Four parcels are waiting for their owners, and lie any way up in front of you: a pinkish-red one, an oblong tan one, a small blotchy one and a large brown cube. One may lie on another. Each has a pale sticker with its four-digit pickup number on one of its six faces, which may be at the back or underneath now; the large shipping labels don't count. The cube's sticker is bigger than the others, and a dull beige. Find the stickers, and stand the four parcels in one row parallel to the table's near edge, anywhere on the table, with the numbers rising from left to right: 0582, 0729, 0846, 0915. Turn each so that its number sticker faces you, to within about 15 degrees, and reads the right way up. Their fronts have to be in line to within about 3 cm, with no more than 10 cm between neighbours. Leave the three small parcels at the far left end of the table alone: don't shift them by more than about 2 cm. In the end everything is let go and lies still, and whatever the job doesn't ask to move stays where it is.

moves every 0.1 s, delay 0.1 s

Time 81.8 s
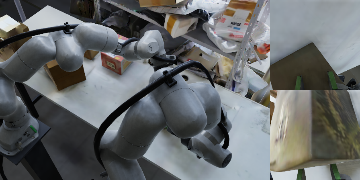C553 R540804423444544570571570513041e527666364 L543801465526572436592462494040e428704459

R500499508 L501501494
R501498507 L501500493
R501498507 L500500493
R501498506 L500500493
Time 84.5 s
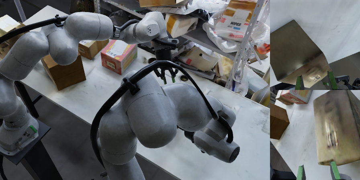C553 R541777419445545570569572508041e505655352 L543775468525575438588457483040e422693458

R512486515484503510500 L486490488513509491500
R513494514484504510500 L486497488513510491500
R512499513484505510500 L486502489513510492500
R513500514484505510500 L487501488514510492500
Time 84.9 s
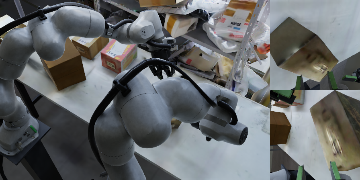C553 R545770424442551563557581486041e502654352 L538769463528582449578450462040e415679450

R513499514483504509500 L486501487514510492500
R514499514483504509500 L487502488513510492500
R514499514484505508500 L486506490513511493500
R513499513484506508500 L487506489514511494500
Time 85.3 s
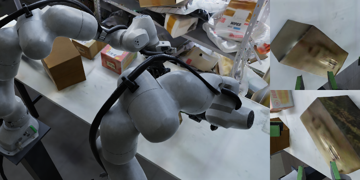C553 R551770430439558554544582462041e506655356 L533770458531587461564451441040e408671444

R512501513483506508500 L488506488514511494500
R513503514483506508500 L487507488514511494500
R513509514483506508500 L486510490514511495500
R513512513483506508500 L487511489514511495500
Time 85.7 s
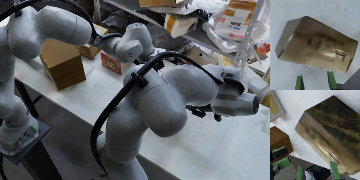C553 R556771436437563546530574439041e512658361 L528772453533591474548460422040e403666439

R513517513483505507500 L487513488514511495500
R513520513484505506500 L486515489515511496500
R512524512485506505500 L486517489515512497500
R511523510487506504500 L489515489514511497500
